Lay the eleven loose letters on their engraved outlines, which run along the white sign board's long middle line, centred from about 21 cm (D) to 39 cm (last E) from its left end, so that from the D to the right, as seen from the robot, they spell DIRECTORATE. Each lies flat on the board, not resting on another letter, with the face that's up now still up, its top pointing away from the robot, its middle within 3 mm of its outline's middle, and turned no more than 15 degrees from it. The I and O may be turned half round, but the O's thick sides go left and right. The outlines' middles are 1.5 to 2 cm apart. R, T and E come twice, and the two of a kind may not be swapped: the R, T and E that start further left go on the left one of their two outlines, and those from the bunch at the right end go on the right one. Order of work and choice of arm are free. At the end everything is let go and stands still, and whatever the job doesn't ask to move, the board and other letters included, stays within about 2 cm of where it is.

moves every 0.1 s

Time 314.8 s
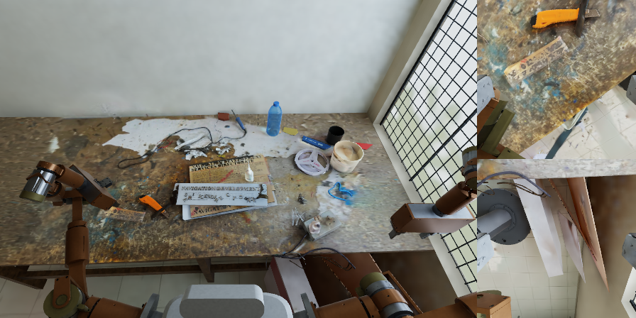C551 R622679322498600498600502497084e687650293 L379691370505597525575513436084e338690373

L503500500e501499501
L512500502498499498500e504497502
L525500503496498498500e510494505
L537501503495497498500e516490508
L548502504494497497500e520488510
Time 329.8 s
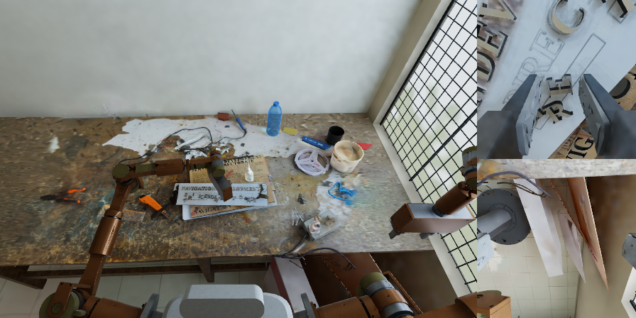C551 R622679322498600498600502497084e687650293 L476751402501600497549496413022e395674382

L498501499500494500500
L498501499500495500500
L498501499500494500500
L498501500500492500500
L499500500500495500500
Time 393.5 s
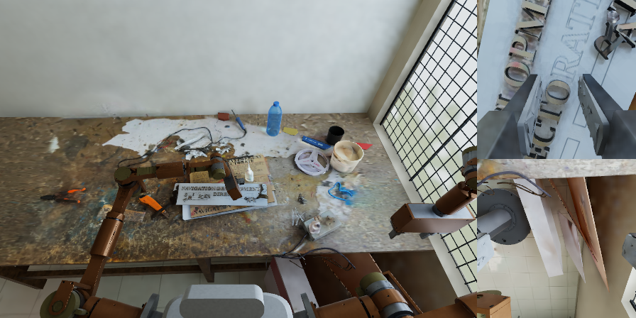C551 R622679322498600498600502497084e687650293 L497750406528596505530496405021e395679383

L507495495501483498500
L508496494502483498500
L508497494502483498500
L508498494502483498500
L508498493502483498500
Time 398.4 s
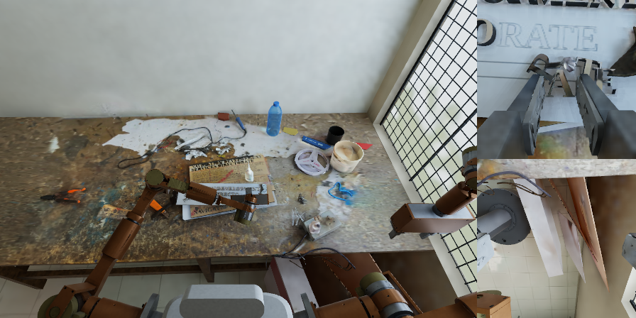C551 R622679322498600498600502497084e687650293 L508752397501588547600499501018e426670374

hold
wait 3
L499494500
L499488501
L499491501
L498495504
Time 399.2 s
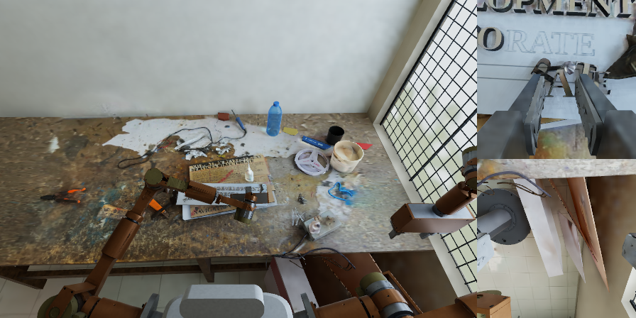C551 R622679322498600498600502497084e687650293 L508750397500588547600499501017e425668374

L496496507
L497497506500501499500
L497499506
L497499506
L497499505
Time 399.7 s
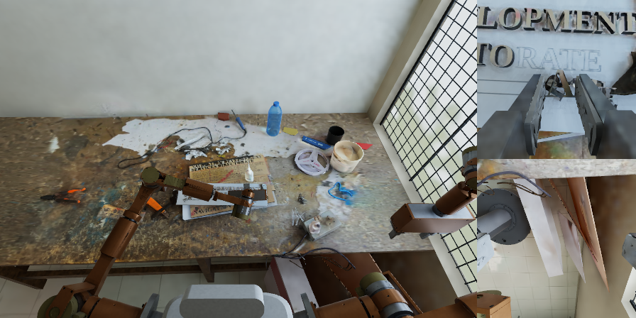C551 R622679322498600498600502497084e687650293 L506749400501588547600499500017e423668375

L497500505500501500500
L498501505
L498501505
L498501504500501500500
L498501504
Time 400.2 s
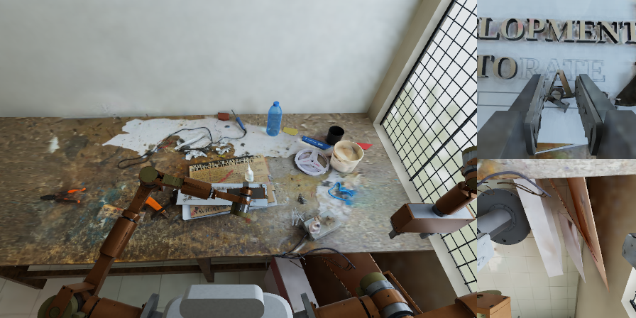C551 R622679322498600498600502497084e687650293 L505749403502588547600498498017e421668375

L499500502
L499500502500501500500
L499501503
L498501503
L499501502500501500500
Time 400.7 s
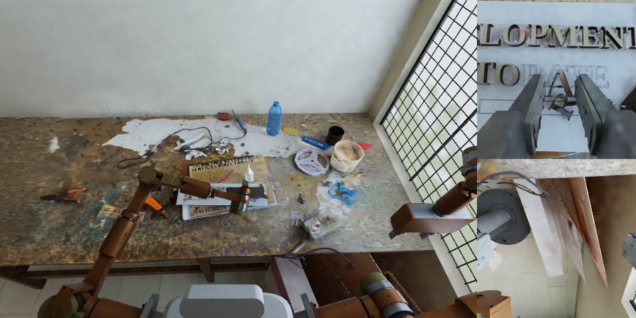C551 R622679322498600498600502497084e687650293 L505749404503588547600498497017e420669376

L499501502e499496500
L499501502500501500500e499496500
L499500503
L499500502500501500500
hold
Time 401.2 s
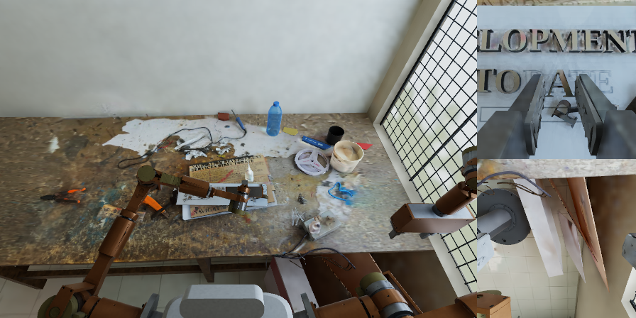C551 R622679322498600498600502497084e687650293 L504749405504588547600498496017e419668376

L500501501
L500502501
L500502501
L500502501
L500502500
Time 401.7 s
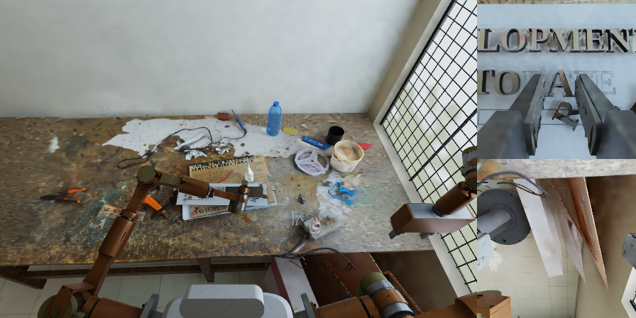C551 R622679322498600498600502497084e687650293 L504750405504588547600498495017e419668376

L500502500
L501502500
hold
hold
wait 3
L500502501
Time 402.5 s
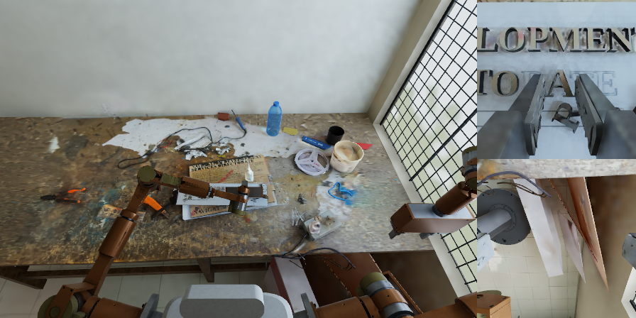C551 R622679322498600498600502497084e687650293 L504751406504588547600498495017e419669376

L500504501
L500504500
L500504500
L500502500500500500507
L500500500500500500507
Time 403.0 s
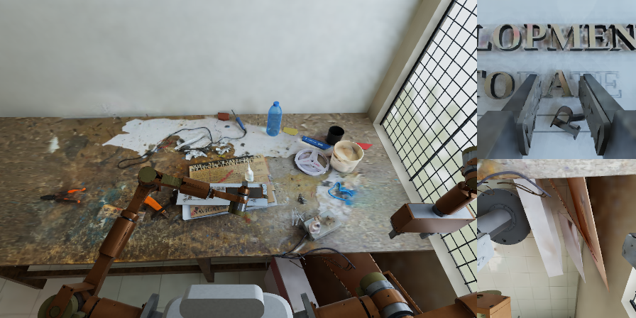C551 R622679322498600498600502497084e687650293 L504753406504588547600498495023e419670376

hold
hold
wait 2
L499494500
L499488500
L499491500
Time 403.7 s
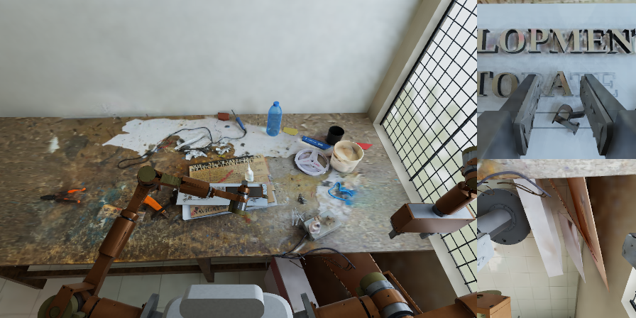C551 R622679322498600498600502497084e687650293 L504750406504588547600498495024e419669376

L500496497498506500500
L501498495495511500500
L501499497496506500500
L501500498496507501500
L501501496494512501500
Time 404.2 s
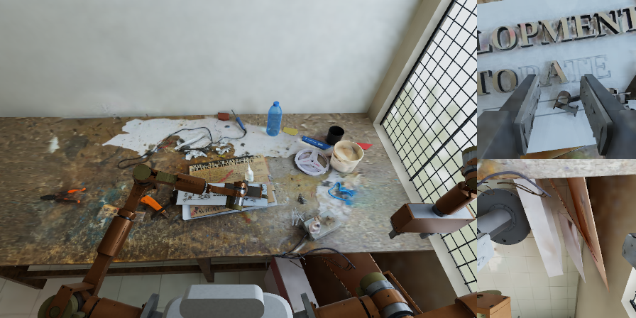C551 R622679322498600498600502497084e687650293 L504750403509592539598499479024e415668377

L501501495494512501500
L500501496494511501500
L500501498496506500500
L500501499497505500500
L501501497496508501500
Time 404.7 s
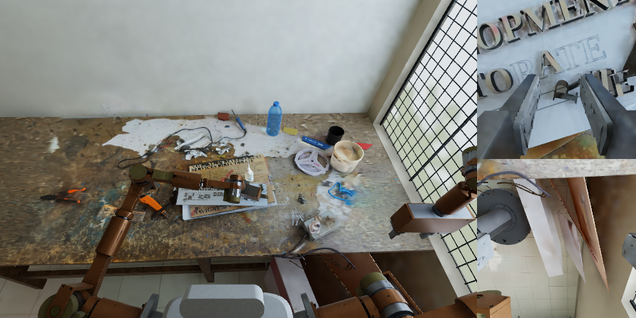C551 R622679322498600498600502497084e687650293 L505750402513595529593498463024e411670379

L501501497496508501500
L500501497495509502500
L500501497495511503500
L500502498497507501500
L501502499
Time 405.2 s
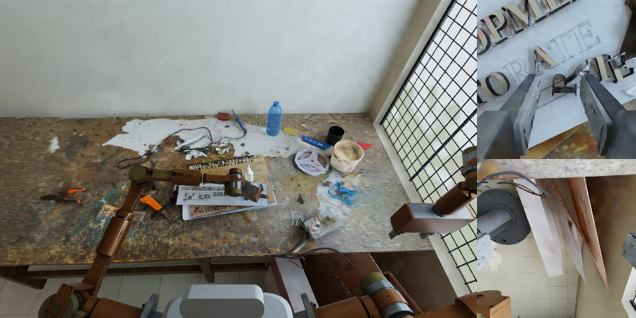C551 R622679322498600498600502497084e687650293 L505751401514597520586498450024e411671379

L501502499
L501502498
L500502499
L500502500
L501502499
L501502499
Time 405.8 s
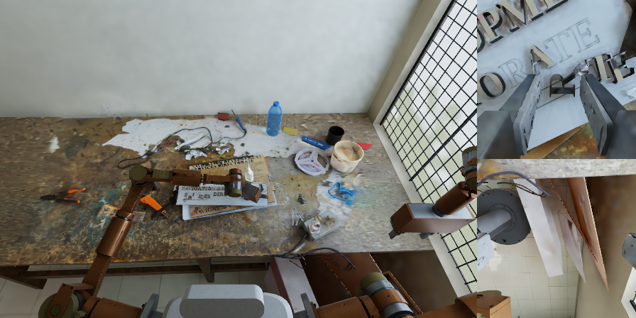C551 R622679322498600498600502497084e687650293 L505751400515597520586497450024e411672379

L500502499
hold
hold
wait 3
L501502500
L501503500
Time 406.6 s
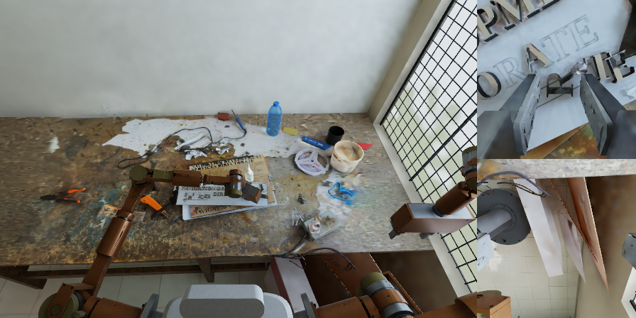C551 R622679322498600498600502497084e687650293 L505752400515597520586497449024e411672379

L500503500
L500503500
L500502500500500500492
L500501500500500500492
hold
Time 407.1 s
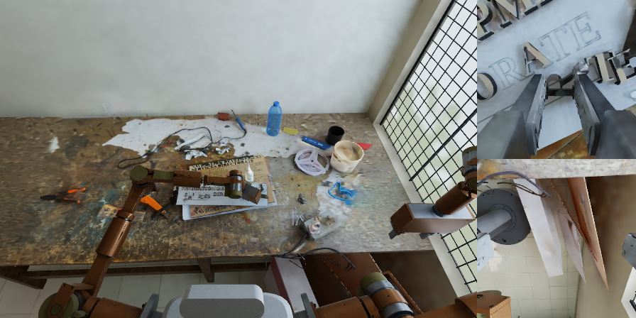C551 R622679322498600498600502497084e687650293 L505753400515597520586497449016e411673379

hold
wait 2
L499494501
L498488502
L499490501
L497494504500508500500
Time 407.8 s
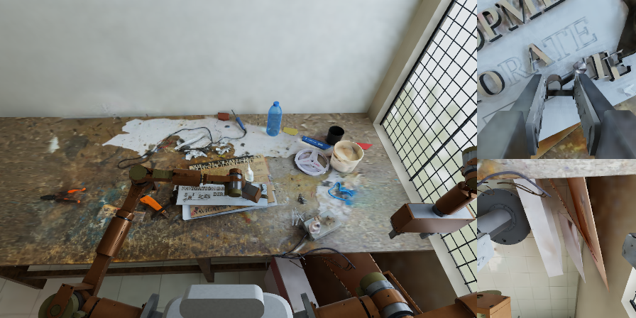C551 R622679322498600498600502497084e687650293 L505751400515597519585498447016e410672379

L494496506500515500500
L495498504500509499500
L496500504500509499500
L495500506500514500500
L495500504500510500500
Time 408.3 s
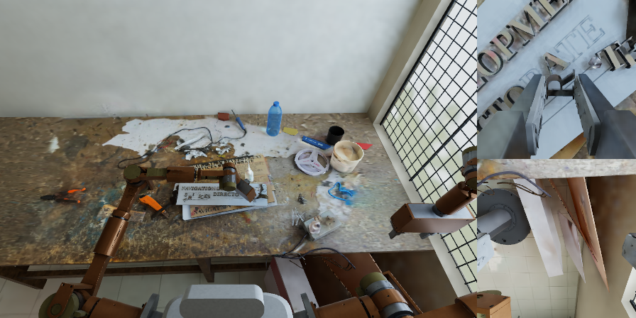C551 R622679322498600498600502497084e687650293 L502750403519597515571497429016e405673381

L496500503500509499500
L496500504500513499500
L496501504500510500500
L497501503500510500500
L497501503500513500500
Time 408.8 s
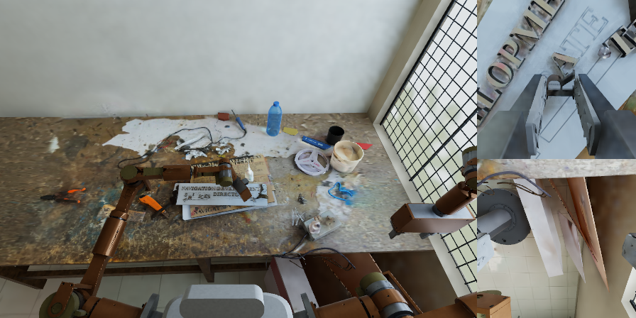C551 R622679322498600498600502497084e687650293 L501750405523597511553497415016e401675382

L496501503500511500500
L497500502500512499500
L498500502500516499500
L498501502500517500500
L498502502500516500500
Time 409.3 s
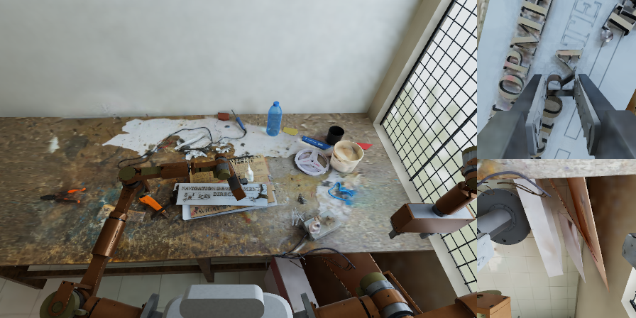C551 R622679322498600498600502497084e687650293 L499750406526597504527497404016e399678382

L499501501500510499500
L498501501500509499500
L498501501500513500500
L499501501500510500500
L499500502500511499500
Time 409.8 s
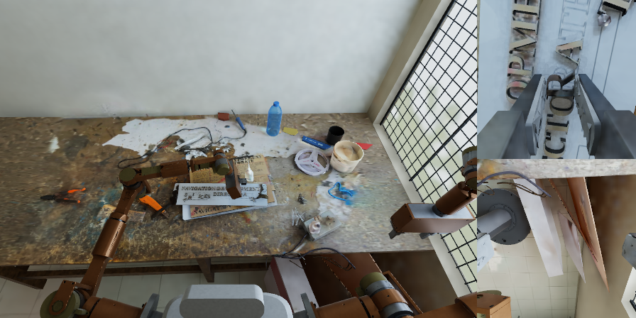C551 R622679322498600498600502497084e687650293 L498751407527596498507496400016e399680382

L499501501500516499500
L499501500500510500500
hold
L501501499
L501502499
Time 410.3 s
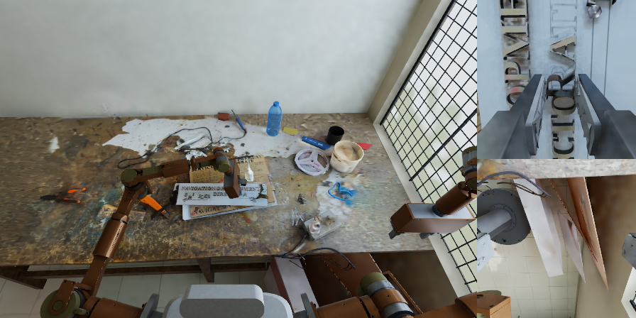C551 R622679322498600498600502497084e687650293 L498751407527596495495496400016e400682382

L501502499
hold
L501501499
L501502499
L501502499
hold
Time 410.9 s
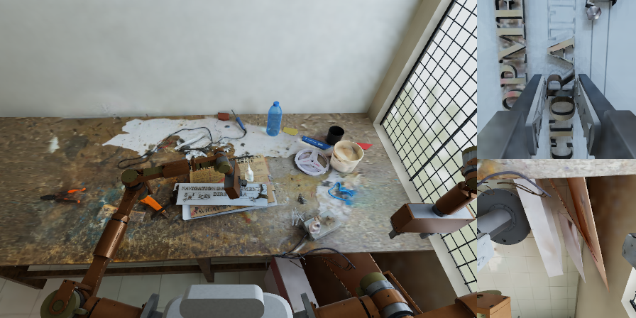C551 R622679322498600498600502497084e687650293 L499752406527596495495496400016e400682382

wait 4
L501501499
L500502500
L500503500
L500503500
L500502500
L500501500500500500508
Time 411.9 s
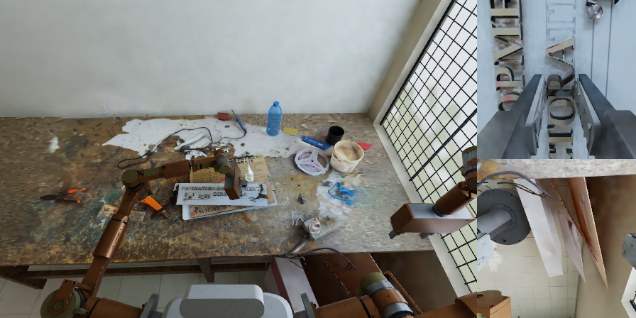C551 R622679322498600498600502497084e687650293 L499753406527596495495496400019e400683382

L500501500500500500508
hold
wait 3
L499494500
L499488501
L499490502
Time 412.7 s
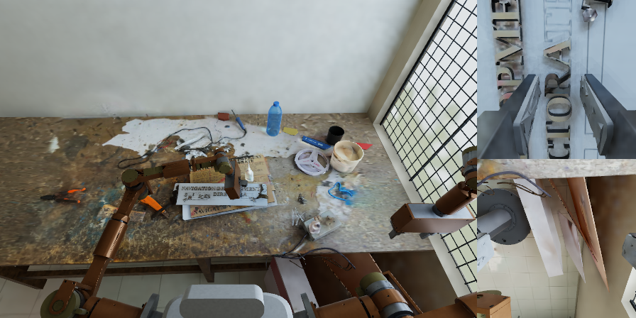C551 R622679322498600498600502497084e687650293 L499751406527596495495496400024e400682382

L504494499501501498500
L509495496501502496500
L511497495500502496500
L511498495500502497500
L506499497
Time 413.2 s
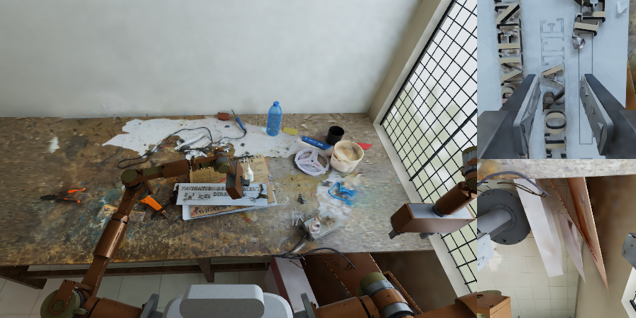C551 R622679322498600498600502497084e687650293 L503749405532595495492497400024e400682382

L506500497499502498500
L509500496499502497500
L507500497500501498500
L506500497500502497500
L506500496500502497500
